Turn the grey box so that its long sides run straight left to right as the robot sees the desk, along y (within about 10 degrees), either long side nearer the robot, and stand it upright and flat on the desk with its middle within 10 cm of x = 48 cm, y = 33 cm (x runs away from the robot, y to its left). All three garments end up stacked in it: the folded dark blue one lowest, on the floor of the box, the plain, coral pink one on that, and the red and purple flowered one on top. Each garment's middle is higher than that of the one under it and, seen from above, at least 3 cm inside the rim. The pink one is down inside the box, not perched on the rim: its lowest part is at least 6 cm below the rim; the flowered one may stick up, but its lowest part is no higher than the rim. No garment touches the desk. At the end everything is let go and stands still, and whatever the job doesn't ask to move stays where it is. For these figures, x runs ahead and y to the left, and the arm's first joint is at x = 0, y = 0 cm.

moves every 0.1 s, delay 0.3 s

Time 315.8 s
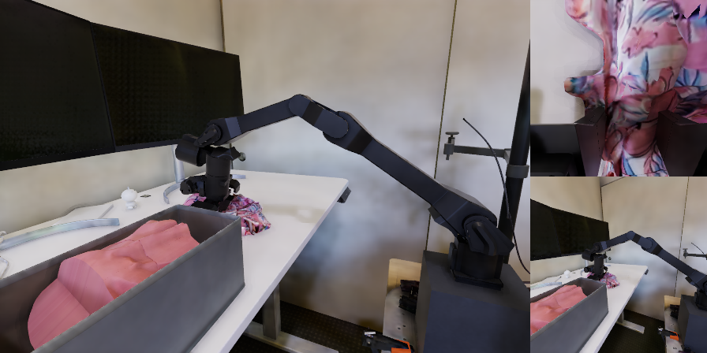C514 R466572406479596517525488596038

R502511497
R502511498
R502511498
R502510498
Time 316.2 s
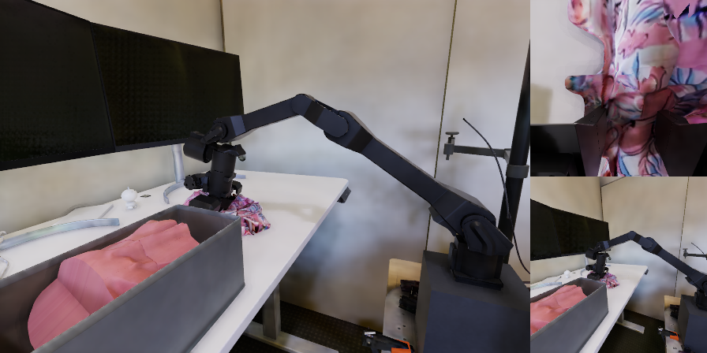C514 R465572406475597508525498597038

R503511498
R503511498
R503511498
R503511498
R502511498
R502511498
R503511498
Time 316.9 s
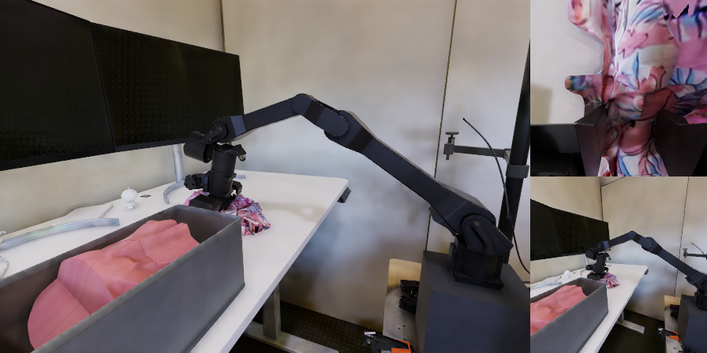C514 R465572406475596508525499597038

R502510498
R503510498503500496500
R503510498506500495500
R502509498508500494500
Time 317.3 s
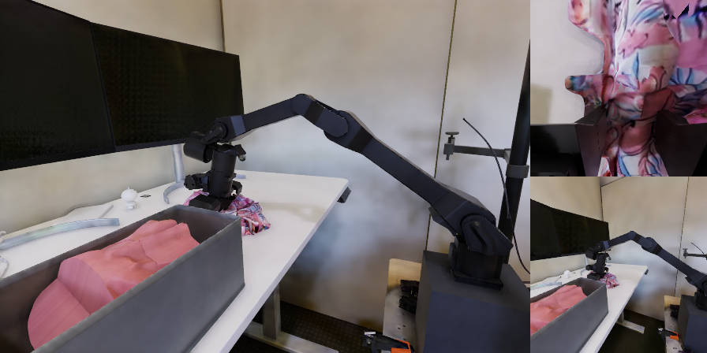C514 R465572406475596508525499597038

R503508499508500494500
R502508499505500496491
R503508499501500497491
R502508497
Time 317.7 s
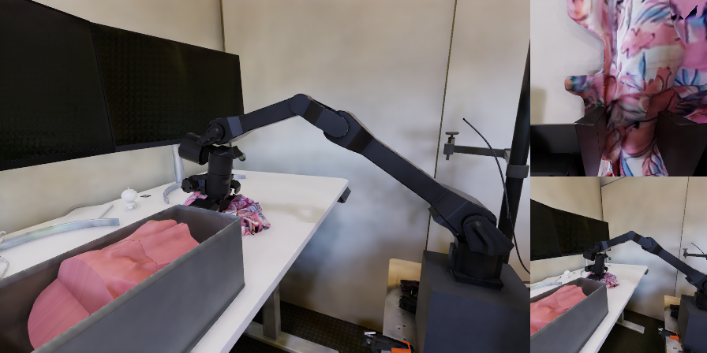C514 R465572406479596517524488596038

R501508497
R501507497
R501508496
R502508497499500498489
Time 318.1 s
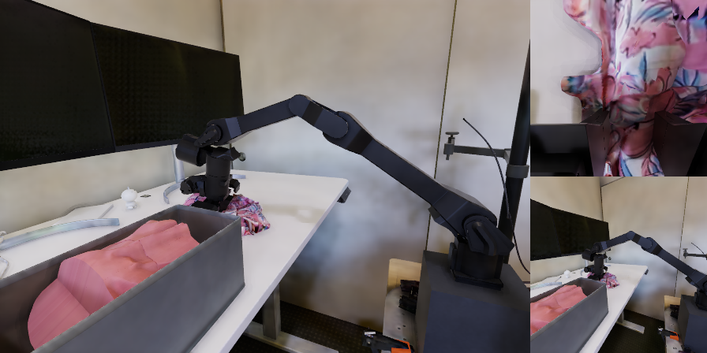C514 R466572406481596521524484596031

R502508497499499498489
R502508497498499499491
R502508498498500498494
R503508498499500498494
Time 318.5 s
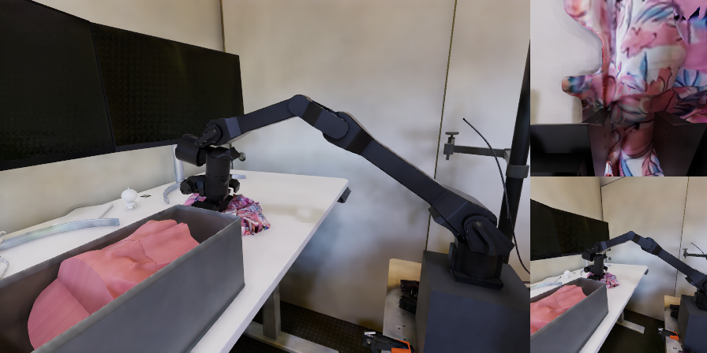C514 R465572406481596521524484596028

R502508498
R502509497
R502509498
R503509498
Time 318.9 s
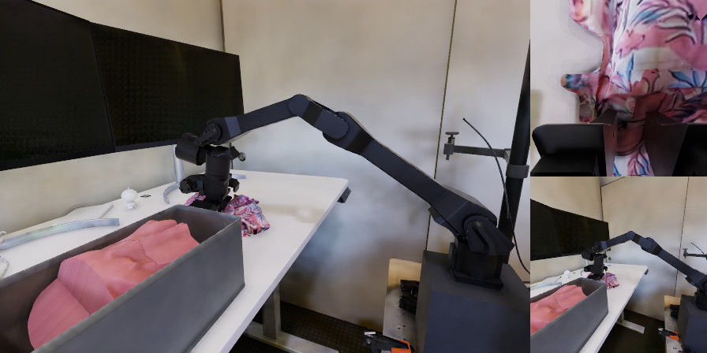C514 R465572406480596521524485596019

R503509498
R503509498
R502508498
R503509498
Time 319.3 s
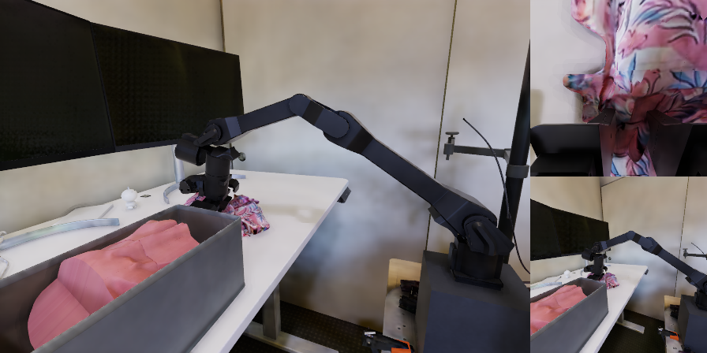C514 R465572406479596521524484596021

R503509498
R503509498
R503509498
R503509498
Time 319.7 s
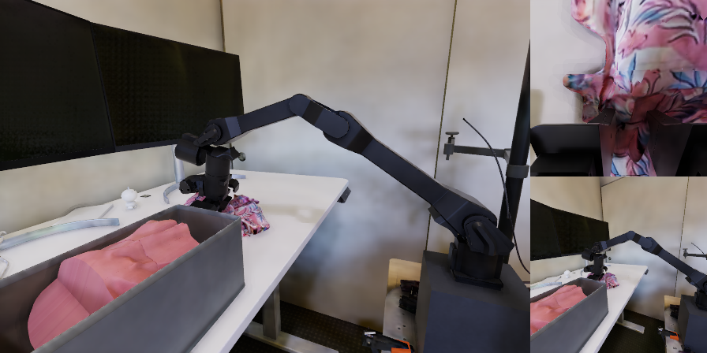C514 R465572406480596521524484596021

R503509498
R503509498
R502509499
R503509498
R502509498
R503509498
R502509498
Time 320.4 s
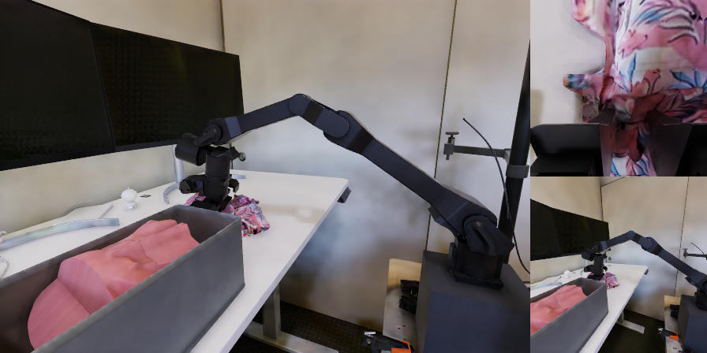C514 R465572406480596521524484596021

R503508498499500498491
R503507498499500498491
R503508498498500498485
R502508497498500498486
R502509498499500498491
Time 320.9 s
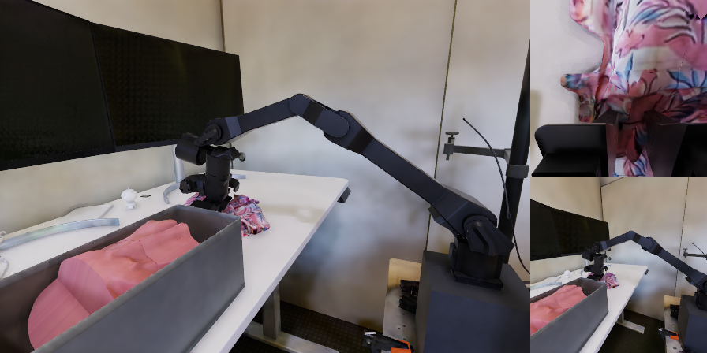C514 R465572406480596521524484596015

R502508498499500498492
R503509497499499497492
R503509498
R502508498
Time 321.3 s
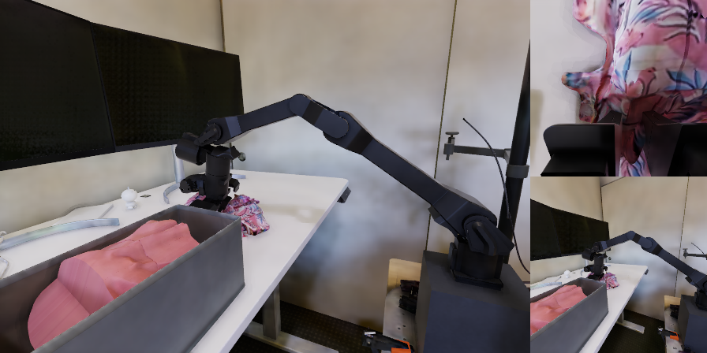C514 R465572406480596520524485596009

R502508498
R502508498
R502509498
R502509498
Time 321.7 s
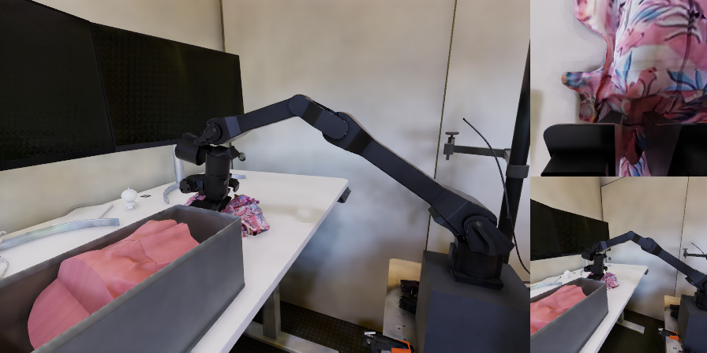C514 R465572406480596520524485596008

R503509498
R503509498
R503508498
R503508498
R502508498
R502509498
R502508498
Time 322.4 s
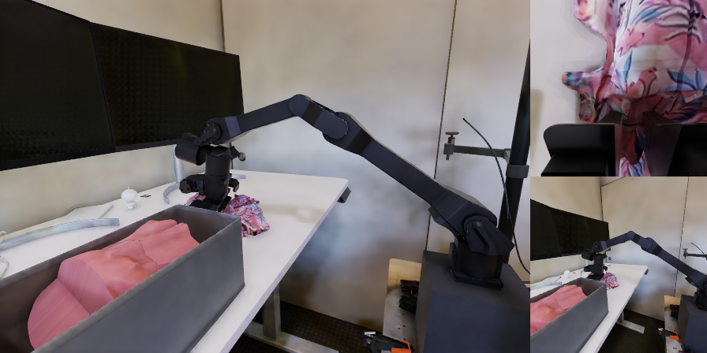C514 R465572406480596520524485596008

R502508498
R502508498
R502509498499500498514
R503508498499500498514
R503508498499500498513
R503508499
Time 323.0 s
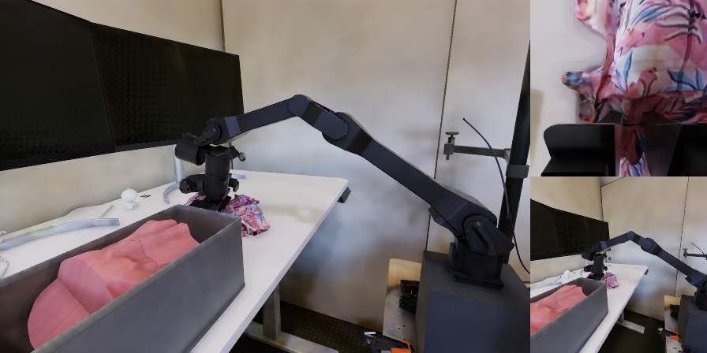C514 R465572406480596520524485596009

R503508500
R503508500
R503502500500500499507
R503496500500500500507
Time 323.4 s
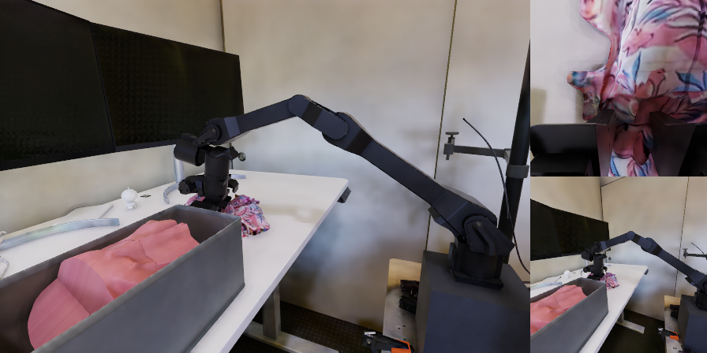C514 R465572405480596520523485596023

R503492500500500500505
R502492500
R500489501501500502509
R499485501502500503509
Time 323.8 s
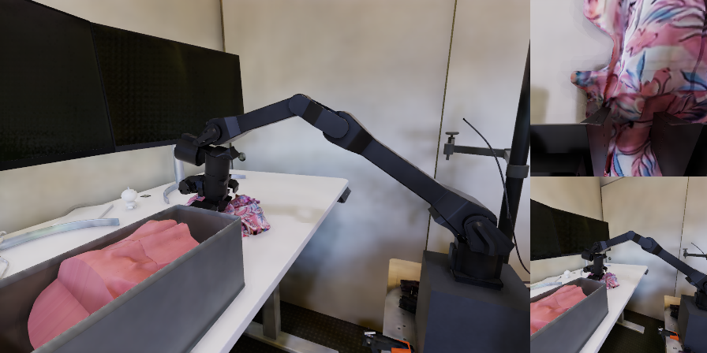C514 R465572405480596519523486596030

R499482501502500503505
R499487500
R500489506498500503511
R502489510496500506511
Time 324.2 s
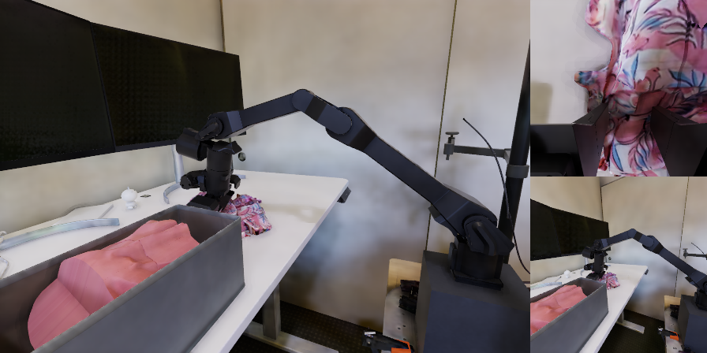C514 R466568405479596520524485596040

R503489512495500507506
R503490512496500507500
R501492508497500505500
R501492508497500505511
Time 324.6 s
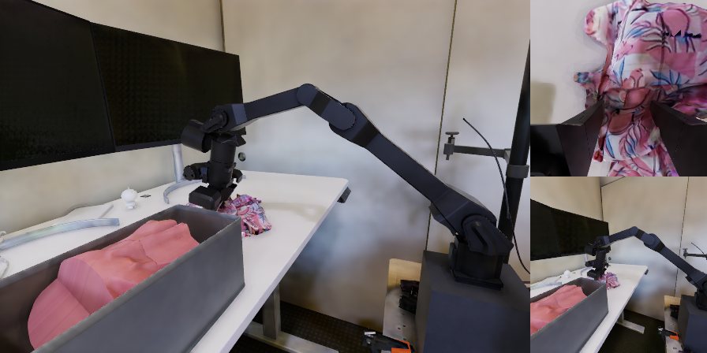C514 R467564407475595516525490596053

R502490510496500506511
R502489512495500507506
R503489512495500507500
R501491508497500505500
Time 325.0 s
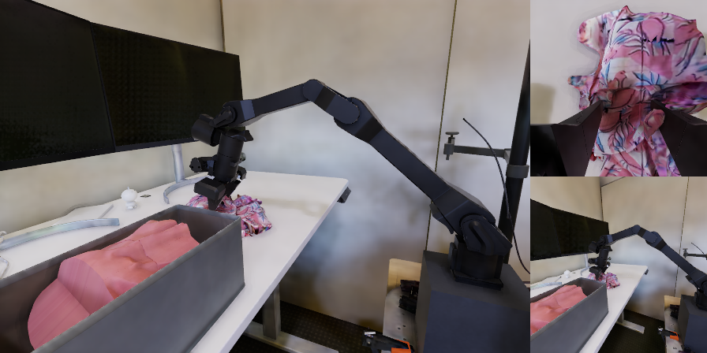C514 R467562411468594511526497597060

R502491509497500505511
R502491510496500505511
R502489512496500507506
R502489512496500507500
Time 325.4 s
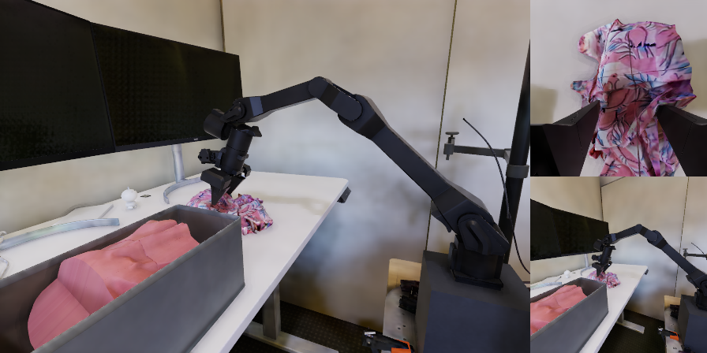C514 R468559414461592505526506596066

R502492508497500505500
R502491509497500505511
R502490510496500506511
R502489511495500507506
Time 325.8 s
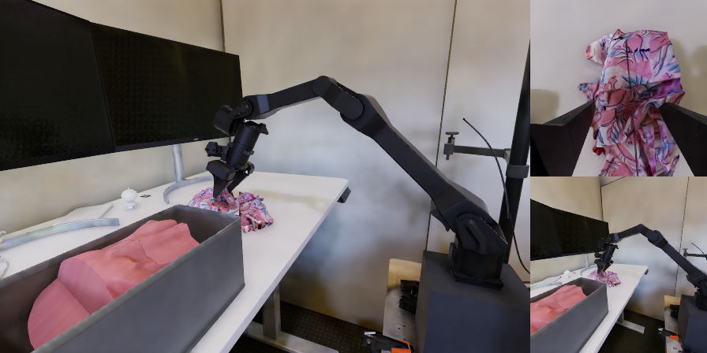C514 R469556419453588500527514595075

R503489513496500506500
R502492509497500504500
R500495504
R499498500
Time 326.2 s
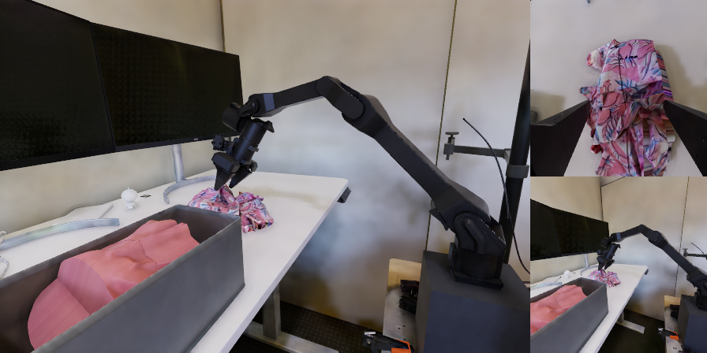C514 R470552423447584495526522594086

hold
hold
R500498501
hold
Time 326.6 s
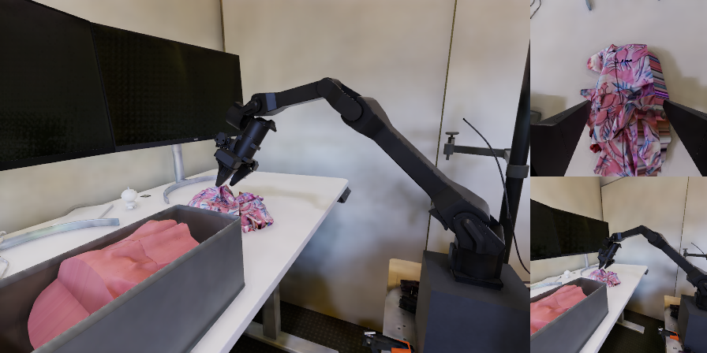C514 R470551424445583493525525594086

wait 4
R501505503502500499500
R503510507504500496500
R504513508504500495500
R503511508504501496500
R503511507504501496492
R504513508504501495492
R503513508504500495500
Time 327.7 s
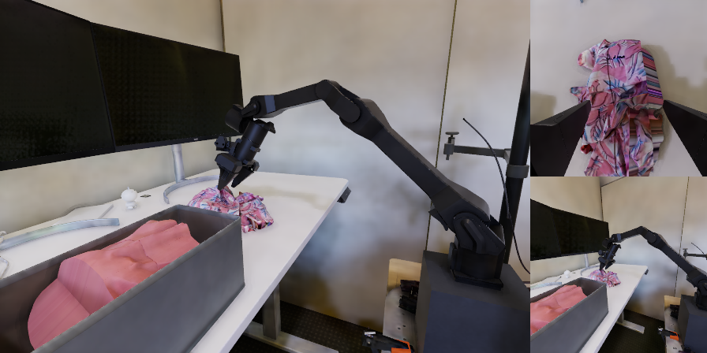C514 R471554427448586497526519595086

R503511508504500496500
R503511508504500496500
R504512508504501495500
R504512508504501495500
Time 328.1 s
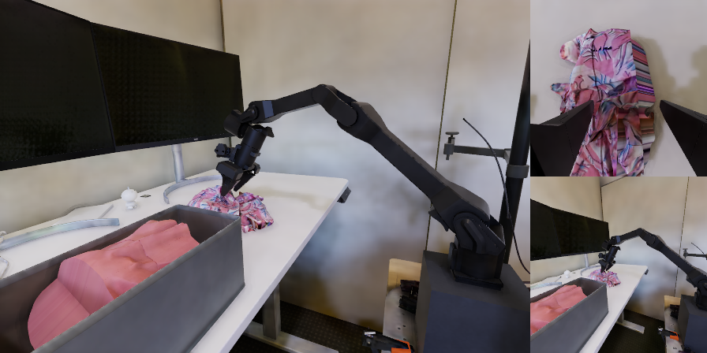C514 R472559430453588502527512595078

R502511506503500496500
R501510504
R500511501
R501511500499500499500
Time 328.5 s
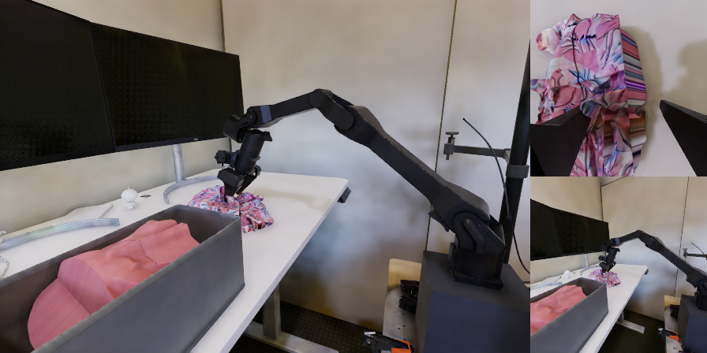C514 R474563433459591507528505596078

R501510500
R500509500
R500510500499500498500
R501510500
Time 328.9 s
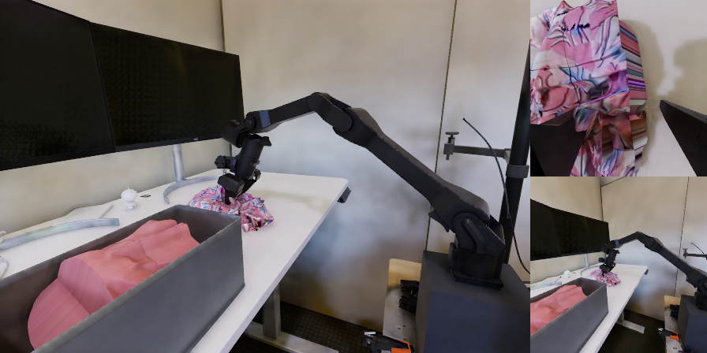C514 R474567433460591507528504596078

R501508500
R501507500
R501508500
R501507500
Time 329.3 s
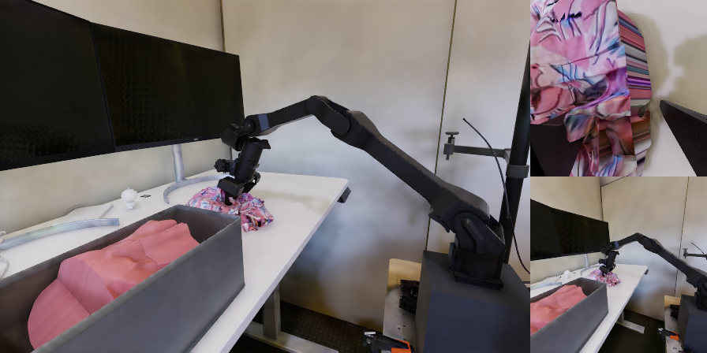C514 R474569433461592506528505596078

R502509500499501498500
R502509499
R502510499
R502512500
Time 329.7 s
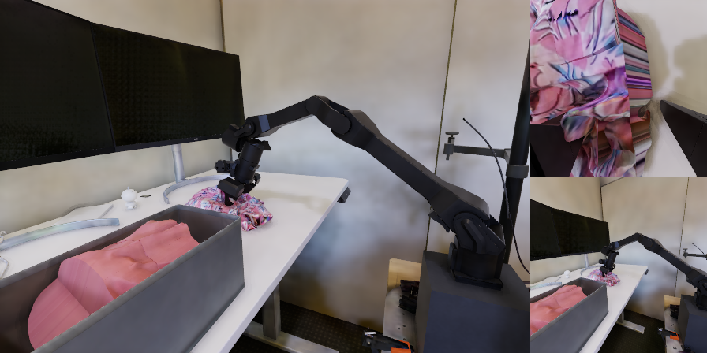C514 R473570433460592507528505596078

R501513499498500498500
R502513499498500497500
R503515499499500497500
R503515498
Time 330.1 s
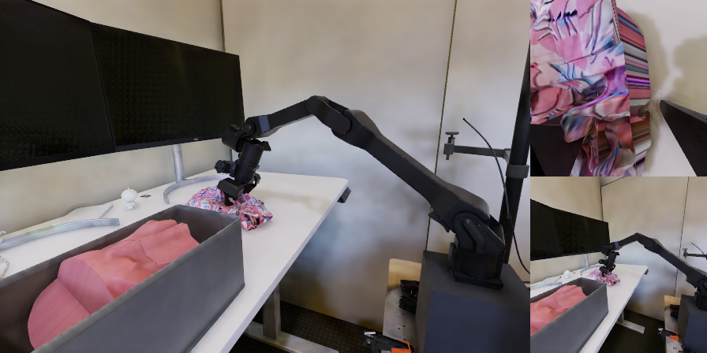C514 R473570434460591507528505596078

R503514499498500497500
R503513499498500497500
R504512500
R504512499
